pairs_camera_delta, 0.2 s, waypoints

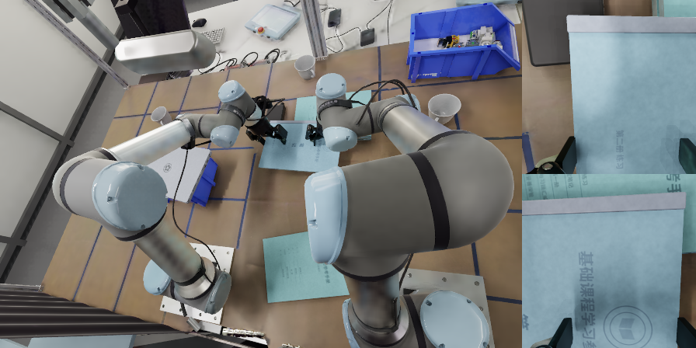R 239 -102 968, 20 40 89, 95 15 -28, 88. L 54 -120 1051, 48 42 77, 85 2 -53, 88. Camera 927, -34 -41 -84

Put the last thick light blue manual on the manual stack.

R: position x=+13 y=-18 z=+4 rotation rx=-0.2 ry=-0.6 rz=-0.4 | L: position x=+17 y=-16 z=+1 rotation rx=-0.8 ry=+0.1 rz=-0.7 grip=-1
